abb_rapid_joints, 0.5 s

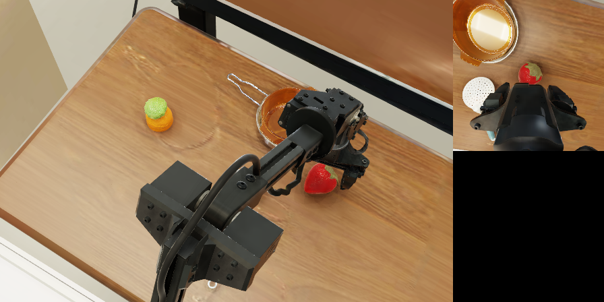R joints -6 23 9 2 59 -19, 348 -38 68, 0 0 -100, 18 -98 0, 55. Camera -22 -110 857, 38 22 -90, 50 -87 0
MoveAbsJ [-5.9,23.2,9.3,1.7,58.9,-18.6], vmax, fine, tool0;
g_MoveTo 55.5;

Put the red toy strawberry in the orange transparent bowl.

MoveAbsJ [-6.1,28.3,11.6,2.5,51.8,-18.8], vmax, fine, tool0;
g_MoveTo 53.0;
